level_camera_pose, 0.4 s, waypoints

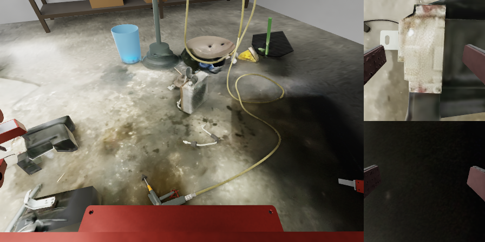R 734 713 315, 3 83 55, 100 0 -5, 94. L -785 673 485, -29 90 33, 76 1 65, 87. Base. Camera 815, 0 73 69, 100 0 0
R684678329503583555600500495094 L304668371471590533576501565087 B500500500

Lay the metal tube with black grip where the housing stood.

L306653369471590533576500565087
